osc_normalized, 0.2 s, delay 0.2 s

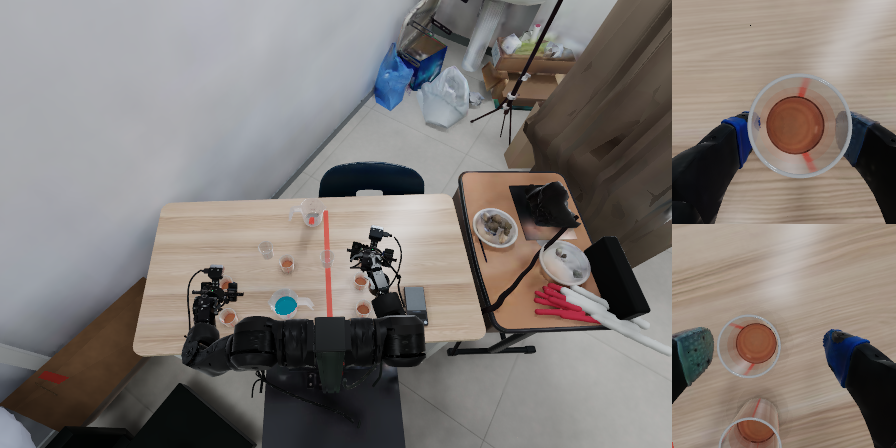R 390 -160 104, 56 -15 -82, -25 -97 1, 70. L 295 355 51, 64 -5 -77, -8 -100 0, 49. Camera -171 5 1276, 50 -3 -87, -3 -100 2

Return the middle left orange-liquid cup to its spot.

[0.000, 0.000, 0.000, 0.000, 0.000, 0.000, -0.51, -0.005, 0.016, -0.021, 0.000, 0.000, 0.000, 0.00]
